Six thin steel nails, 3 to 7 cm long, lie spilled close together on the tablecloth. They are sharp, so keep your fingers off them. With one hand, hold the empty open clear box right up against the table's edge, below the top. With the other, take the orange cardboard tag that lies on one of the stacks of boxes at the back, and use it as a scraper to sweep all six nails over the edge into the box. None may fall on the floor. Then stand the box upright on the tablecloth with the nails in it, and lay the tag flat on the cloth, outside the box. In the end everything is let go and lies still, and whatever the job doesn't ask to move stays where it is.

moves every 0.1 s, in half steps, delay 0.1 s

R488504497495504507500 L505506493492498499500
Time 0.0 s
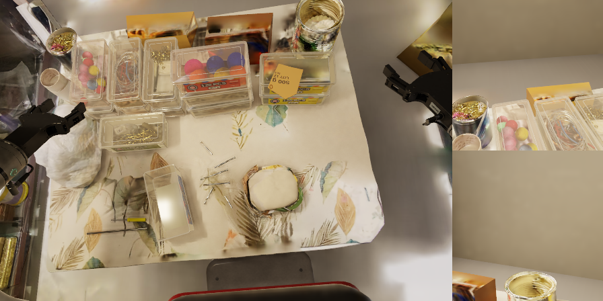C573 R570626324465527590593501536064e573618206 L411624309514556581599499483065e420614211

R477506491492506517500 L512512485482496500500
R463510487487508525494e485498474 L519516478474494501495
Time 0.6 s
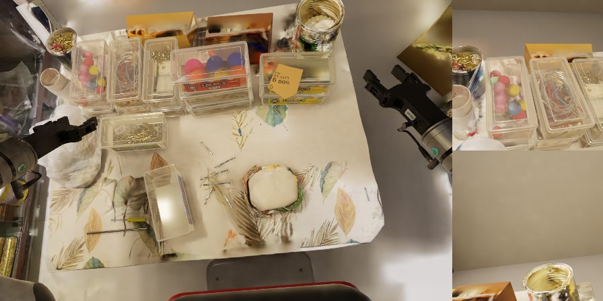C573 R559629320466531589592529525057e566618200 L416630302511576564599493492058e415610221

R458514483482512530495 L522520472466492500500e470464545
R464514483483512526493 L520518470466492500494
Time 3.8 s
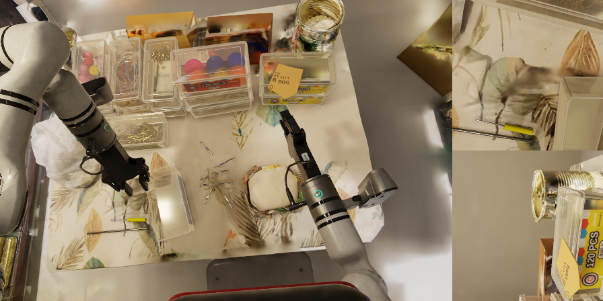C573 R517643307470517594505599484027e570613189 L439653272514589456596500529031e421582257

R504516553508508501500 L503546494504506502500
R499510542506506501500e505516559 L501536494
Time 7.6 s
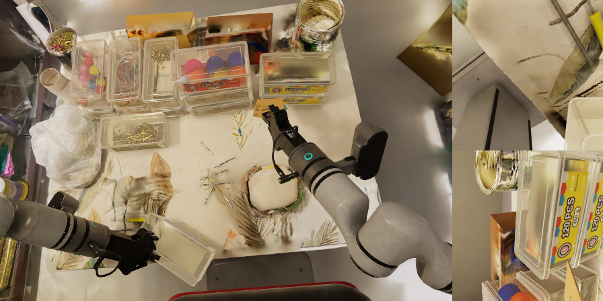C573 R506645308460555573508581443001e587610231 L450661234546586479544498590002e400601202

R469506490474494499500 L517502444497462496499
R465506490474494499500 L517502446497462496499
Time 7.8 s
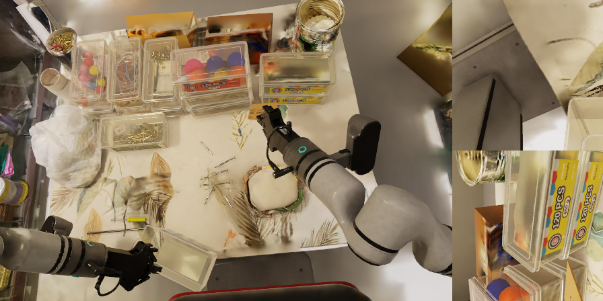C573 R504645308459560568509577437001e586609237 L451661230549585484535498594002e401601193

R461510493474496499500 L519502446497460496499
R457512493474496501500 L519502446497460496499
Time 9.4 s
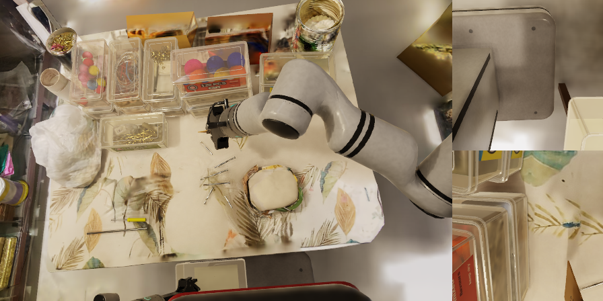C573 R476656305455586523511531405001e559595264 L471684216546589504492500600002e437603161

R482512500494500499500 L518506504
R482510500494500499500e484482512 L519504506
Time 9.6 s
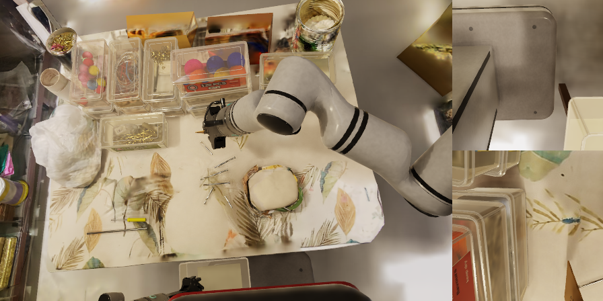C573 R474657305455587521511529405001e557594265 L473685216545589503492501600002e436603161

R482508500494498501500e488480513 L519504508
R489506505 L517504506e487504506
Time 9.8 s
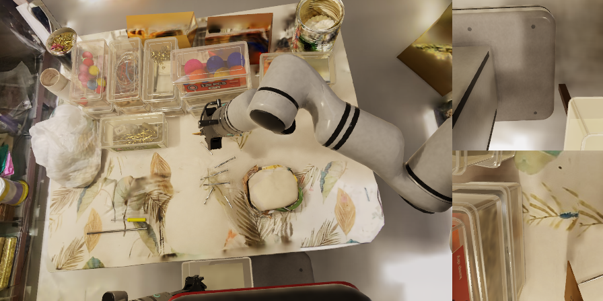C573 R472658305455587519511526404001e556593266 L474685216545589503493500600002e436604162

R492508503496500500500 L517502506e481502508
R488508501 L514504504500502502499
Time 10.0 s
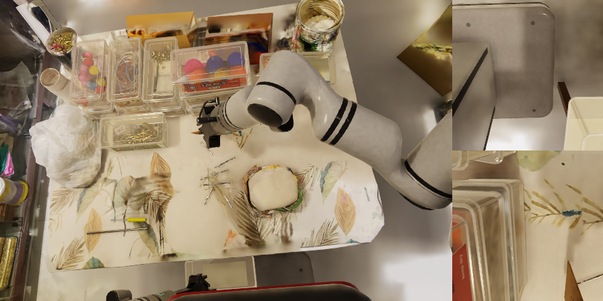C573 R471658306455587518511525404001e555592267 L476686217545589503492500600002e435604163

R486506500496500500500 L512504503
R490504497 L512500503
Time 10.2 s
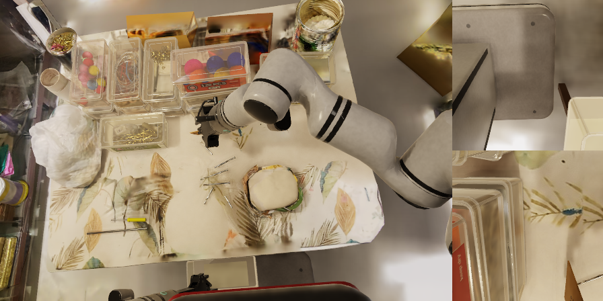C573 R470659306455588516511524404001e553591267 L476686217544590503492500600002e435604163

R496502498e501492506 L508500501e490500503
Re503492504 L506500501e488498503
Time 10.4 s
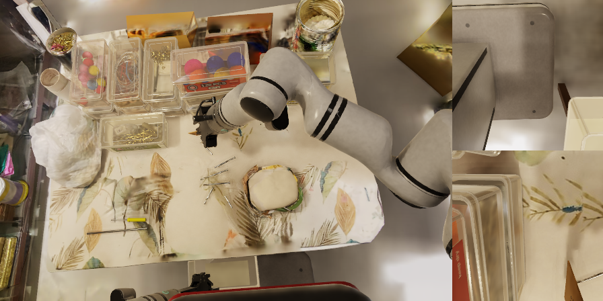C573 R469660305455588515512523403001e552591267 L477686218544590503492501600002e435605164

hold
hold
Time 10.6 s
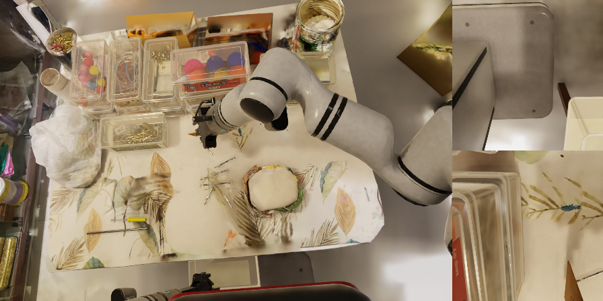C573 R469660306455588516512523403001e553590268 L477686218544590503492500600002e434605164

hold
hold
hold
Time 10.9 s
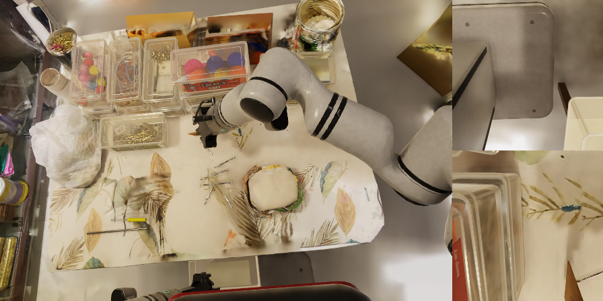C573 R469660306455588516512523403001e553590268 L477686218544590503492500600002e434605164

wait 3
R500506500 L500500504
R500510498 L499500508
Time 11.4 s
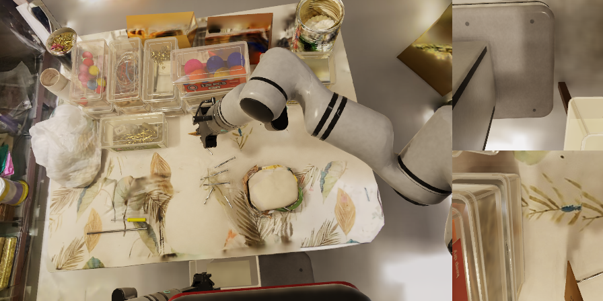C573 R469660306455588516511523403001e553590268 L478686218544590503493500600002e434605164

R498510498 L499500508
R498512498 L499500508e481502508
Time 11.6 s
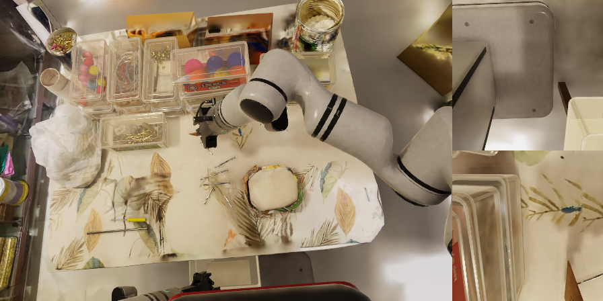C573 R469661306455588516511523403001e552590267 L478686218544590503493500600002e433605165

R500514498 L499500510e474502511
R500512496e505494505 L497500506
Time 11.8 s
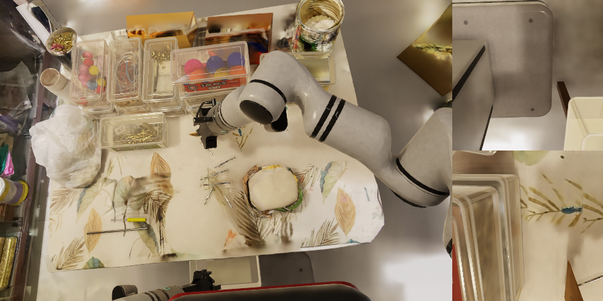C573 R469662306455588516511523403001e552591267 L478686219544590503492501600002e431606166

R500506498e507490507 L499500508
R500498504 L499500510
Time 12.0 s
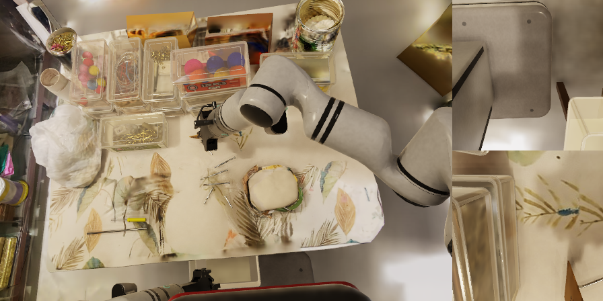C573 R469663305455588515512523403001e553590268 L478686220544590503492500600002e430606167

L499500512
L500498516e482504514
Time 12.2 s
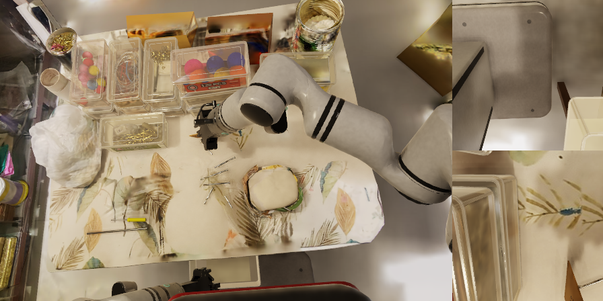C573 R469663306455588516511523403001e553590268 L477686220544590502493501600002e429606168

L500498518e478504515
L500500500500500500499
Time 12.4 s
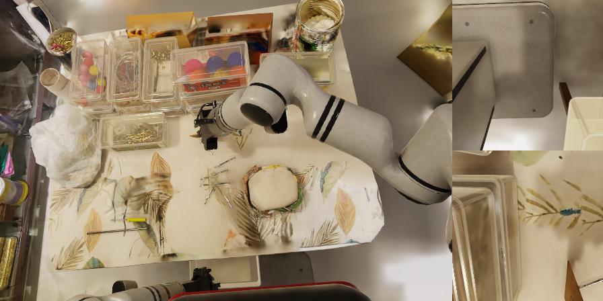C573 R469663306455588516511523403001e553590268 L478686220544590501493503600002e428607169

hold
hold
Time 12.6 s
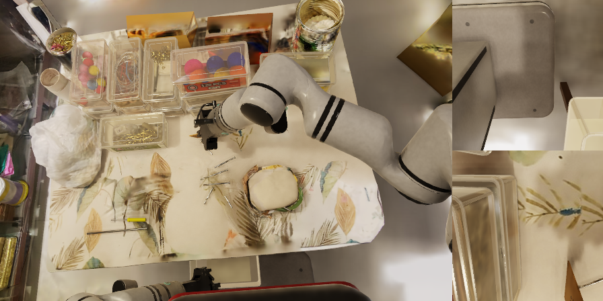C573 R469663306455588516511523403001e553590268 L478686220545590501493503600002e427607169

hold
hold
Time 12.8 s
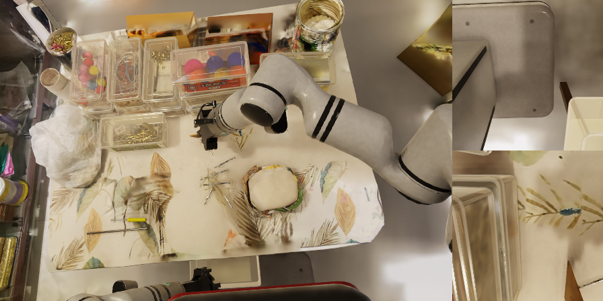C573 R469663306455588516511523403001e553590268 L478686220544590501493503600002e427607169

R500502500
R500506500
R500508498
R500508498
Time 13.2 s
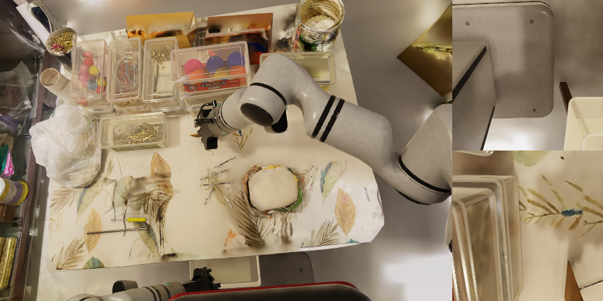C573 R469663306455588516511523403001e553590268 L478686220544590501493503600002e427607169

R500508498
R500508498
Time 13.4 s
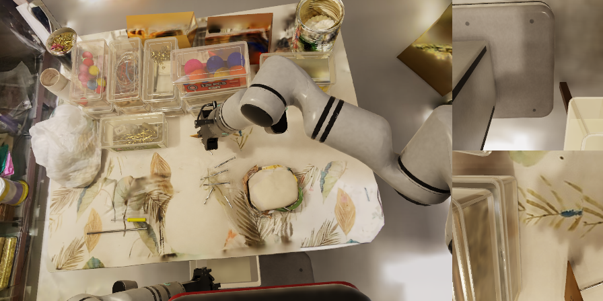C573 R469664306455588516511523403001e553590268 L478686220544590501493503600002e427607169

R500508498e503492504
R500508498e503490506
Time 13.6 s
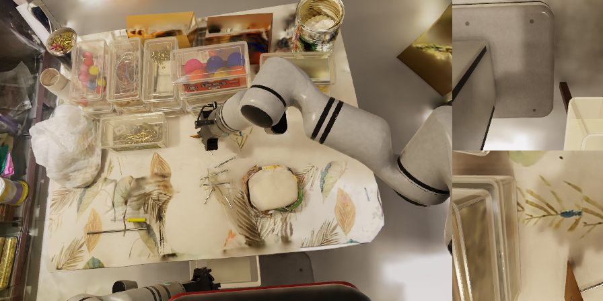C573 R469665305455588515512523403001e553590268 L478686220544590501493502600002e427607169

R500504502
R500506502
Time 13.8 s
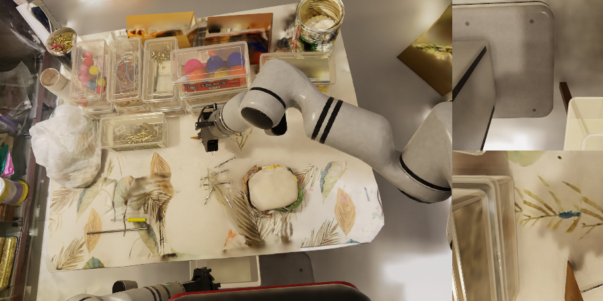C573 R469665305455588516512523403001e553589268 L478686220544590501493502600002e427607169

R500508500
R500500500
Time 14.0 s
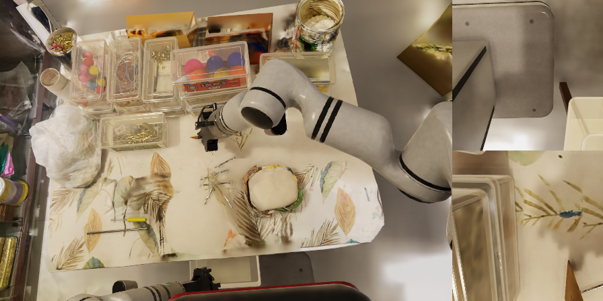C573 R469666306454588516511523403001e553589268 L478686220544590501493502600002e427607169

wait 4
R505502491498500500500 L500500502
R508504481496500502500 L500500504
